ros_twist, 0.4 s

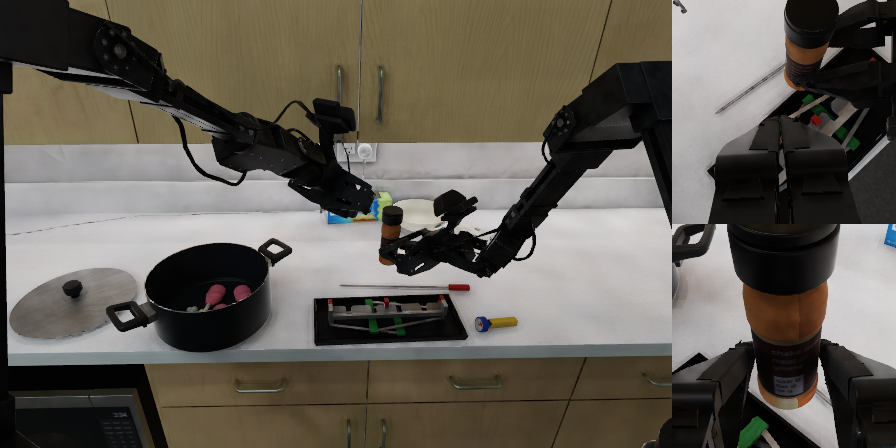R 532 -88 151, 71 64 -28, 67 -74 0, 37. L 474 -6 261, 58 -48 -66, -65 -76 -1, 0. Camera -189 44 591, 88 -3 -47, -3 -100 0

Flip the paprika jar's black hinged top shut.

right_twist: {linear: {x: 0.033, y: -0.108, z: -0.021}, angular: {x: 0.00, y: 0.01, z: -0.28}}
right_gripper: {position: 0.000}
left_twist: {linear: {x: -0.030, y: 0.000, z: -0.007}, angular: {x: -0.06, y: -0.10, z: 0.11}}
left_gripper: {position: 0.000}
